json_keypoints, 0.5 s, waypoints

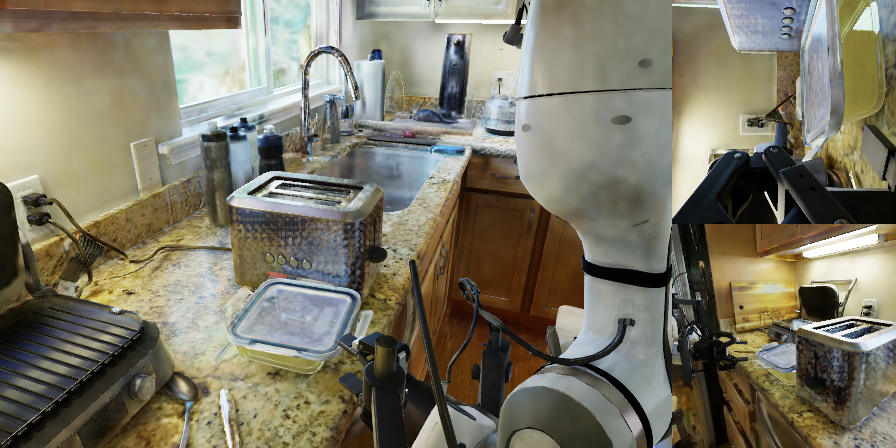R 377 201 80, 91 -40 -5, -5 2 -100, 59. Camera 180 620 482, 42 -81 -41, -89 -46 0
{"arm": {"points": [267.7, 249.7, 86.4, 379.2, 200.6, 120.1, 375.6, 202.2, 40.9]}}

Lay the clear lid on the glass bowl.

{"arm": {"points": [252.9, 245.5, 106.8, 363.9, 195.1, 140.3, 360.0, 196.7, 60.6]}}
